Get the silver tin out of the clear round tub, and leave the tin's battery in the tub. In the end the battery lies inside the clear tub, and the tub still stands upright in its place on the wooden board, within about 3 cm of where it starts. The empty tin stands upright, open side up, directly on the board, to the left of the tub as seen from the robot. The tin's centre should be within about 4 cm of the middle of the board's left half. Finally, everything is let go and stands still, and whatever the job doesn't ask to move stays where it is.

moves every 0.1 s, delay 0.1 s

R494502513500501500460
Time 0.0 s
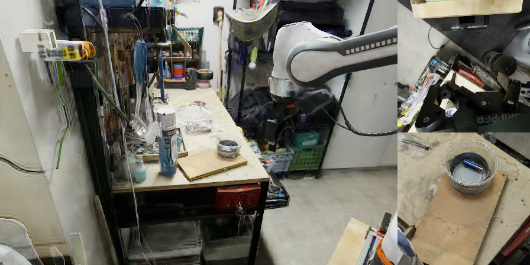C526 R562594413505600499427503432089e642509329

R487504527500502501460
R485504531500502501460
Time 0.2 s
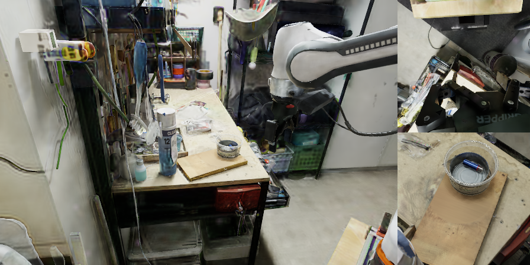C526 R561594413505600499427503432081e641509330

R482505540500503500470
R479505546500503500479
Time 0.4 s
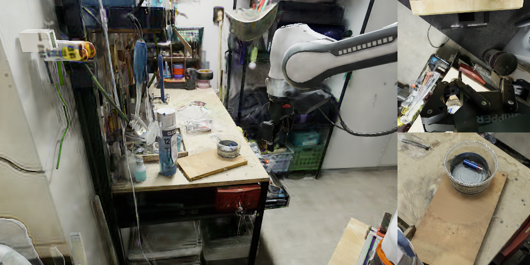C526 R559595417504600499426502432062e639508333

R480504545500503500488
R479504548
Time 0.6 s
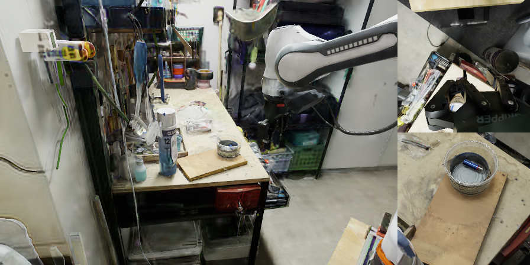C526 R557596422504600499425502434047e635507337

R478504550500503500500
R479503547
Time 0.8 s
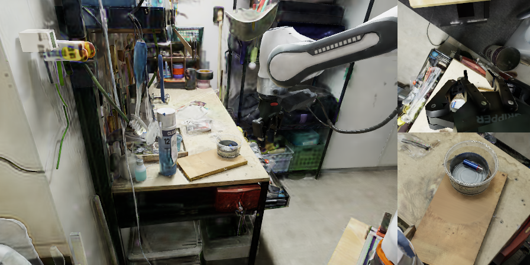C526 R554597427504600499424502435045e631506341

R479504549501502501500
R478504550501502501500
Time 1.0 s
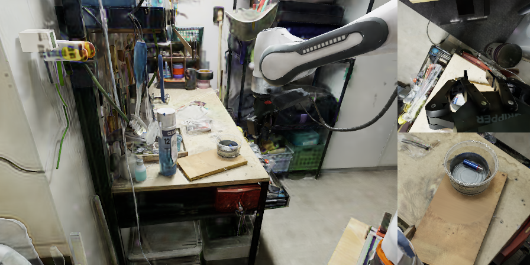C526 R551598433503600499423502436045e626505346

R479503547
R478503548500502501500
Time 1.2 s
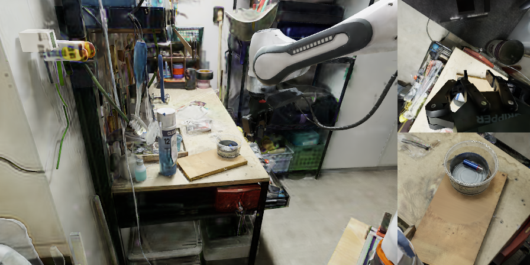C526 R549599439503600499422502437045e622505350

R477504550
R478503546500502501500
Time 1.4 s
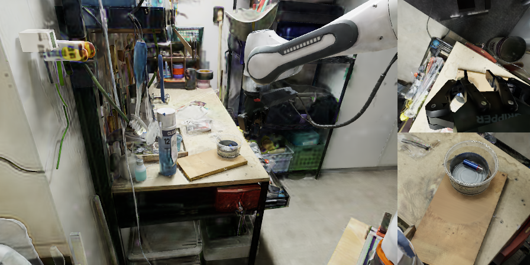C526 R546600445503600499421502438045e618506355

R477505547
R475506548500502502500
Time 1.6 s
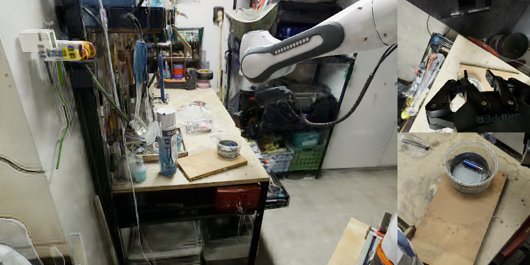C526 R544601451503600500421503439045e614506360

R477506545500502503500
R476511546499502503500
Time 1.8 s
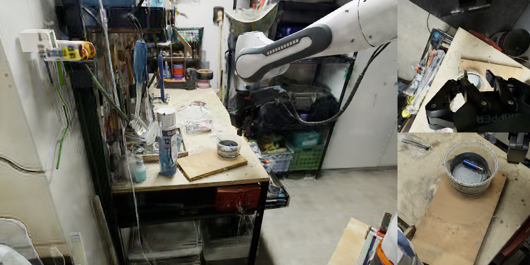C526 R541602456503600500420503440045e611508364

R477514545499502503500
R478515542499502502500
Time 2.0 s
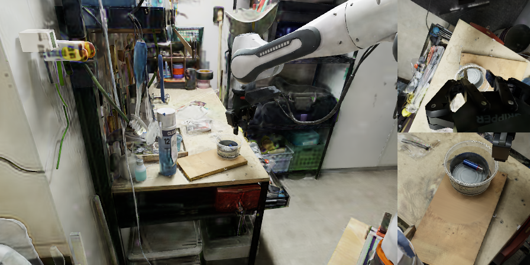C526 R538604462503600500419502441045e607510368

R481516537
R483515531500501502500
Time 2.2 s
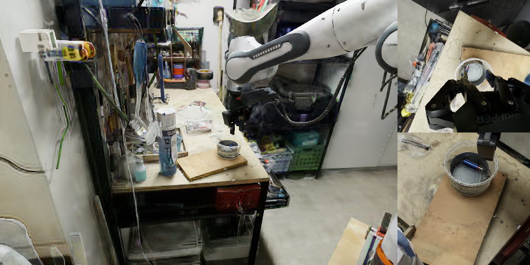C526 R536607467503600499418502443045e604512373

R486513526
R488510521
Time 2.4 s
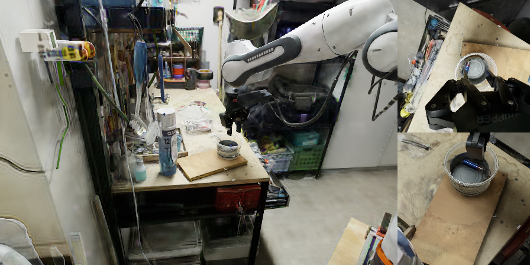C526 R534610470503600499418502443045e601514376

R491506517
R492504514
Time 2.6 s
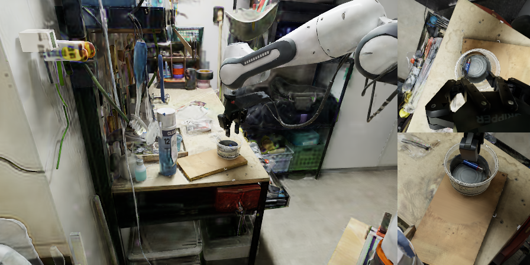C526 R533612472503600499418502443045e599515378

R493504512
R493504512
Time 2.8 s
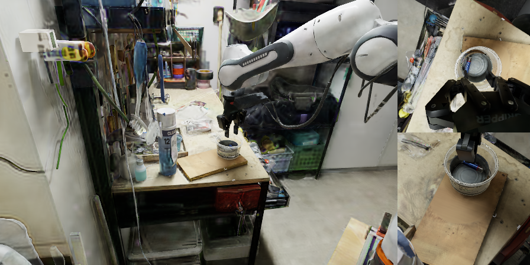C526 R532613473503600499417502444045e598516379

R494505511
R494506512
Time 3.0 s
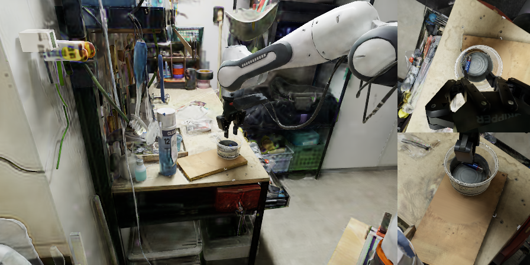C526 R532614474503600499417502444045e598516380

R495504511
R495501509
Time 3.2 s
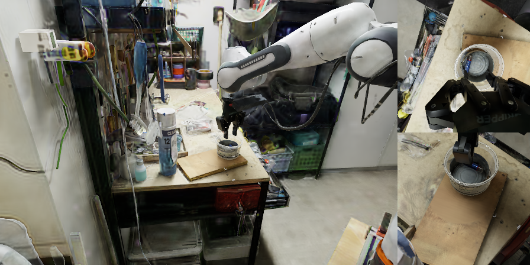C526 R532616475503600499417502444045e597517381

R496499508
R496497507
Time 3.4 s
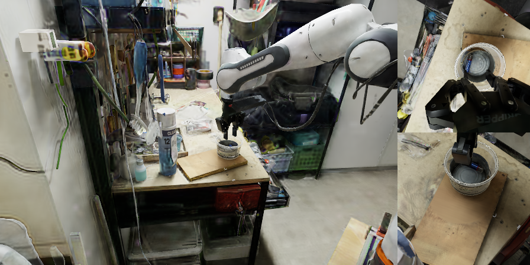C526 R532616475503600499417502444045e597517381

R496497507
R496497507
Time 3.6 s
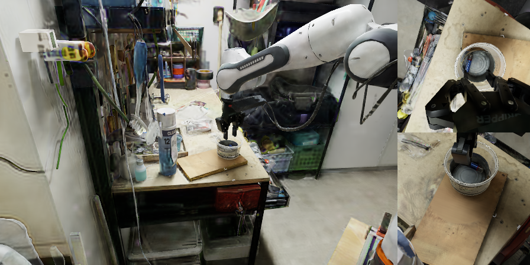C526 R531616475503600499417502444045e597517381

R497498506
R498499504
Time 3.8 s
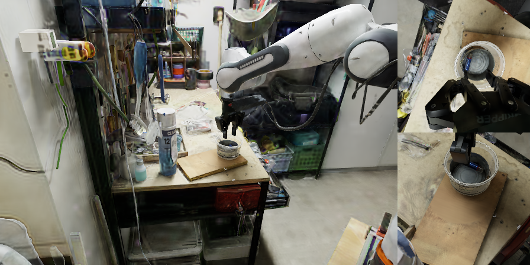C526 R531616476501600499418501443045e597517382

R499500502
hold
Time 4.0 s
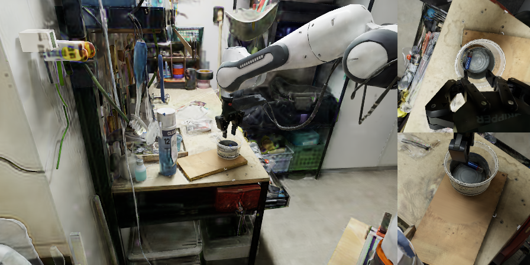C526 R531615477501600499418500443045e597518382

hold
hold
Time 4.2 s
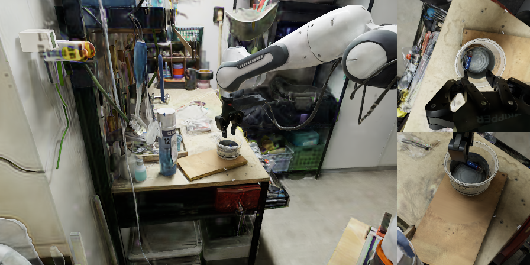C526 R531616477501600499418500443045e597518382

hold
R498505493500507500500
R496510487500514500500
R496517486500519500500
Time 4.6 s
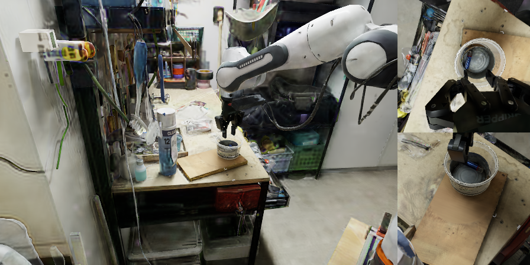C526 R530616477500600499416500445045e596518382

R498522485500520500500
R500520488500517500500
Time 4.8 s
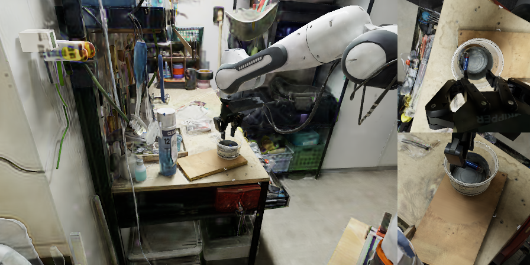C526 R529618476500600499412500453045e596518382

R503518491500511499500
R504515493501507499500
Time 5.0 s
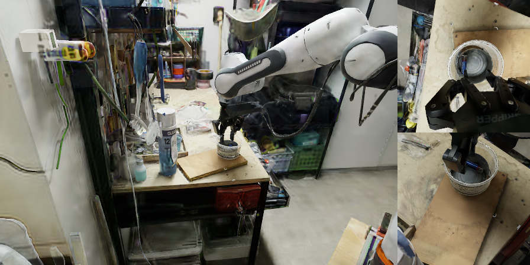C526 R528621475500600499409499459045e595518382

R503513494501505500500
R503510493501504500500
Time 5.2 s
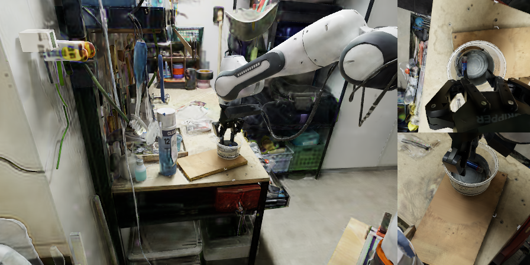C526 R529623475500600499408499461045e595519383

R503509493
R503509493
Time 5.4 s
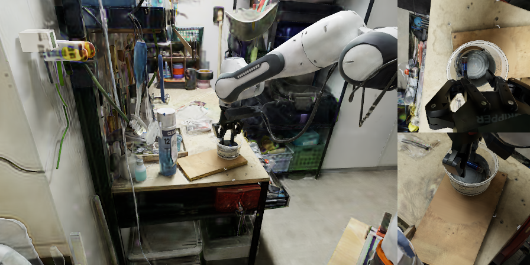C526 R529624475500600500407499462045e595519383

R502508493
R502509493
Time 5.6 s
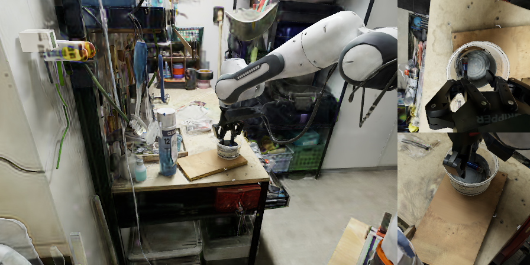C526 R529625475499600500407499462045e595519383

R502509493
R502507493
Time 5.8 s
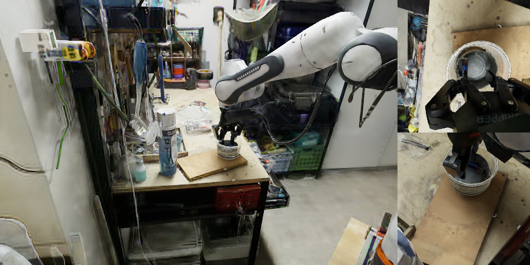C526 R529626475499600500407499462045e595519383

R502505493
R502503493
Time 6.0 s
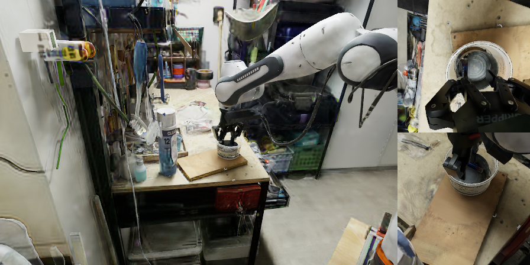C526 R529627475499600500407499462045e595519383

R502502493
R502502494
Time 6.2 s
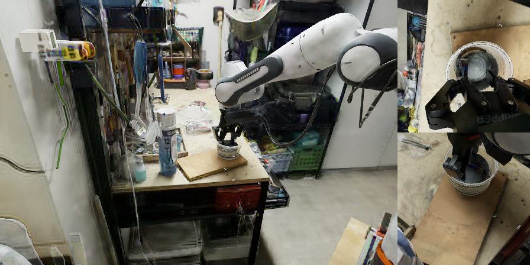C526 R529628474500600500407499463045e594519383

R503500495
R503499495
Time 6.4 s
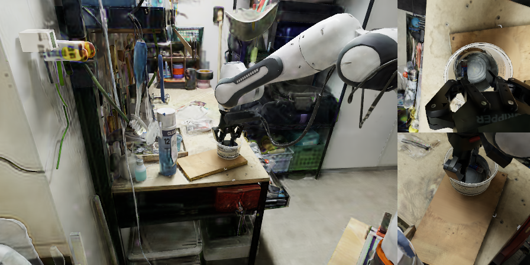C526 R528628474500600500407500464045e594519383

R503499496
R503499496
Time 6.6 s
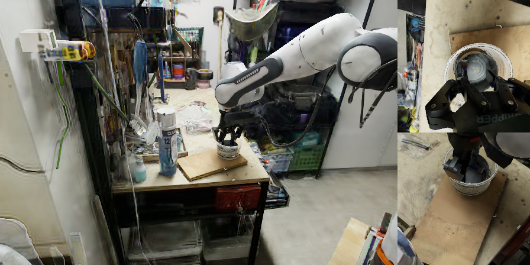C526 R529628474500600500407500464045e594519383

R502499498
R502499499
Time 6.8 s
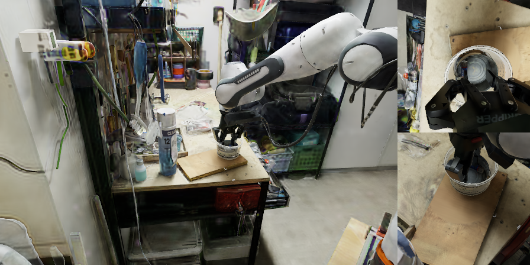C526 R529628473500600500407500464045e595519382

hold
hold
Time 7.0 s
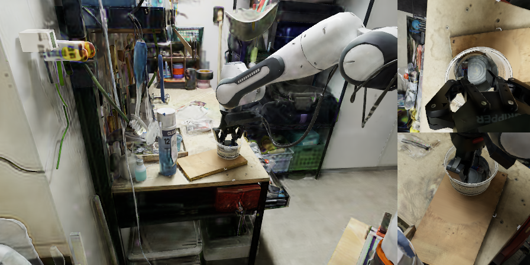C526 R529628473500600500407500464045e595518382

hold
R500499502
R500499502
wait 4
R499499501500499499517
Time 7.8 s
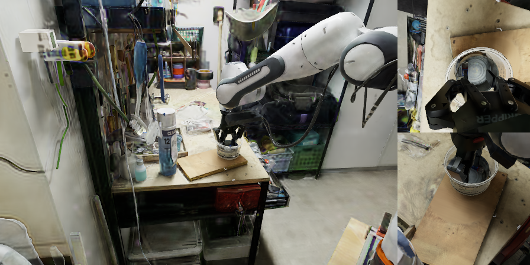C526 R530628473500600500406500465045e595518382

R499499501500499499517
R499500501500499499515
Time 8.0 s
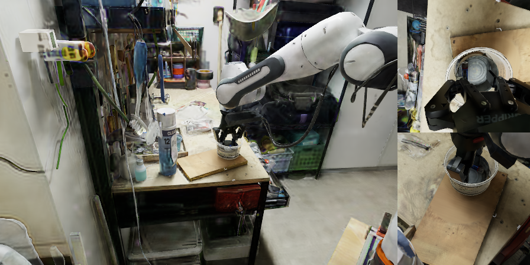C526 R529628473500600500406500465051e595518382

R499500501500499499508
R499500501500499499508
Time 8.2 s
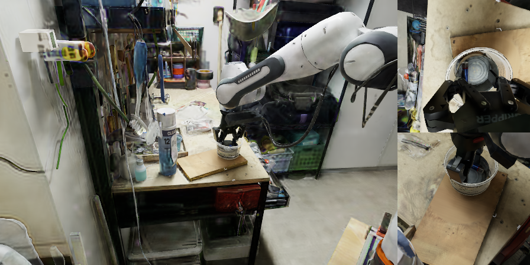C526 R529628473500600500407500464054e595518382

R500500502500499499508
R500500502500499499508
R500500501500500500508
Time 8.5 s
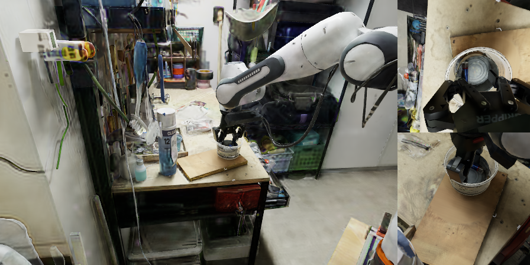C526 R529628473500600500407500464054e595518382

R500501501499500500508
R500501500499500500508
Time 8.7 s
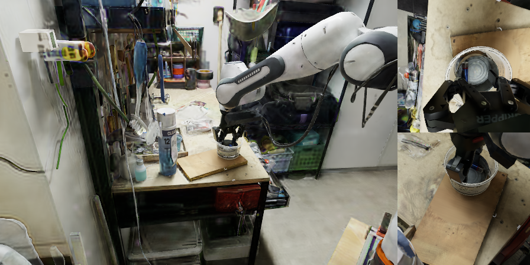C526 R529628473500600500407500464054e595518382

R500493500499500500508
R500485501499500500508
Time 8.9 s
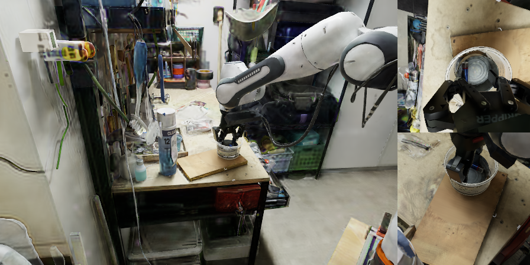C526 R529627473500600500407500464054e595518382

R500473501500500500508
R501463500500500500508
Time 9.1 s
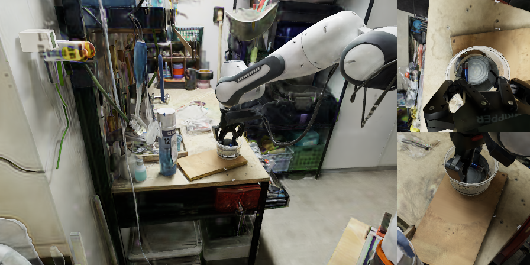C526 R529626473500600500407500464054e595518382

R502454499500500500508
R503448498500500500508
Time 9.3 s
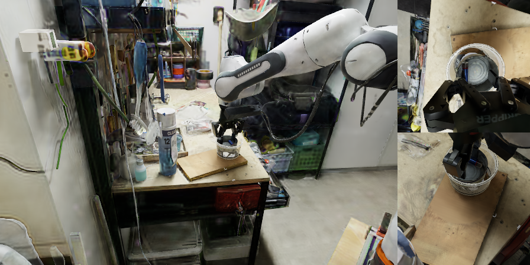C526 R528621473501600500407500464054e596518381

R504461498500501500508
R504477498500501500508
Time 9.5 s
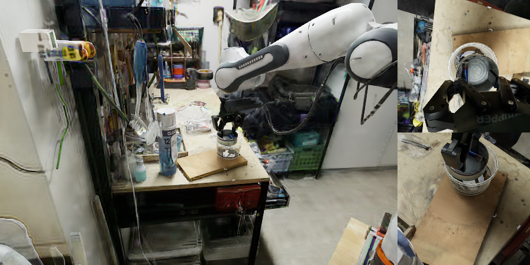C526 R528614473500600500407500463054e597517380

R504492498500501500508
R504500499500501500508
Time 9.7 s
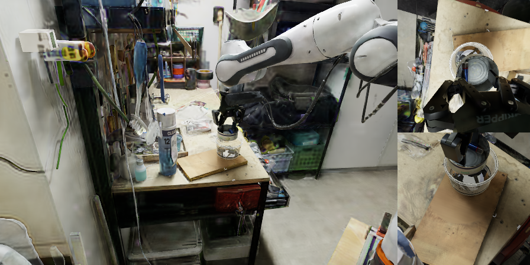C526 R528609473500600500407500463054e598516379

R504501499500501500508
R504502499500501500508
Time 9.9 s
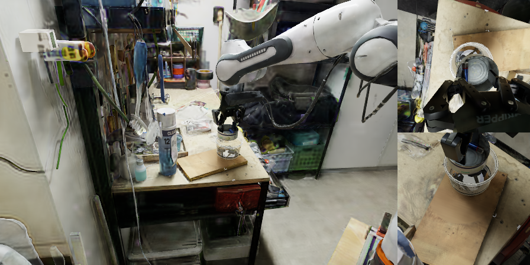C526 R528609473500600500407500463054e598516379

R503502499500501500508
R503502498500501500508
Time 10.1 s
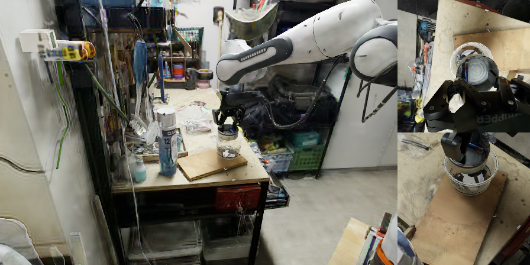C526 R529609473500600500407500463054e598516379

R502501498500500500508
R501500498500500500508
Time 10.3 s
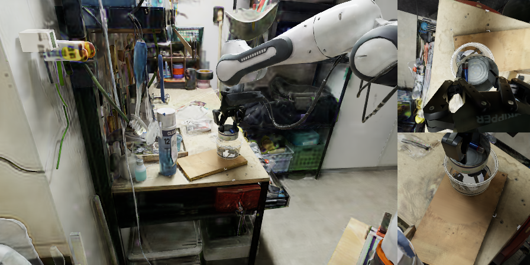C526 R529610473500600499407500464054e598516379

R500499499500500500508
R500499499500500500508
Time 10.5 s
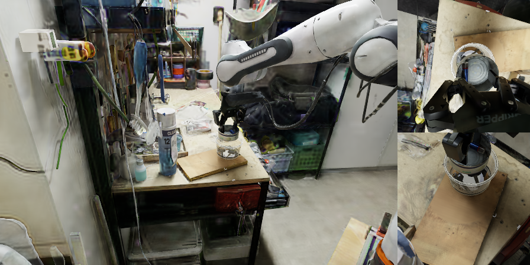C526 R529610473501600499407500463054e598516379

R500499499500500500508
R500499499500500500508
R500499499500500500508
R500499499500500500508
R500499499500500500508
R491499493500495500508
R481499487500490500508
R470500479500483500508
R463500475500479500508
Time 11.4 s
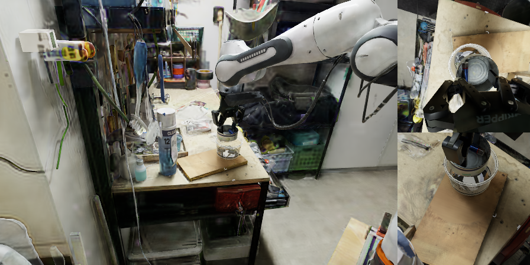C526 R527610471501600500408500460054e598516378

R459500474500476500508
R459499475500475500508
